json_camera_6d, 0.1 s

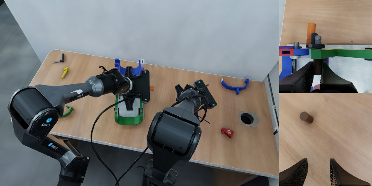R 190 58 869, 13 22 97, 43 87 -25, 35. L -19 -8 862, 23 12 96, 2 99 -13, 14. Camera 807, 1 -57 -82
{"right": {"position": [0.190, 0.058, 0.869], "rotation": [0.892, -0.451, -0.017, 0.433, 0.866, -0.251], "gripper": 0.035}, "left": {"position": [-0.019, -0.008, 0.862], "rotation": [0.972, -0.047, -0.230, 0.017, 0.991, -0.131], "gripper": 0.014}}

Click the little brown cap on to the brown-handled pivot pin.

{"right": {"position": [0.213, 0.058, 0.876], "rotation": [0.783, -0.609, -0.126, 0.574, 0.786, -0.232], "gripper": 0.036}, "left": {"position": [-0.019, -0.008, 0.862], "rotation": [0.972, -0.047, -0.230, 0.017, 0.991, -0.132], "gripper": 0.000}}
